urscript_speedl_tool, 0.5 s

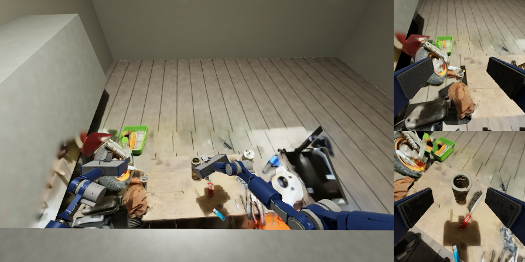R 26 820 492, -35 77 54, 83 -1 55, 86. L -383 728 460, 1 67 74, 100 0 -1, 86. Base. Camera 1083, 0 74 67, 100 0 0

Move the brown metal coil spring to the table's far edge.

speedl(in_tool([0.012, 0.006, 0.022, 0.00, 0.00, 0.00]), a=5) # right
rq_move(0) # right
speedl(in_tool([0.000, 0.000, 0.000, 0.00, 0.00, 0.00]), a=5) # left
rq_move(0) # left
set_base([0.000, 0.000, 0.000])
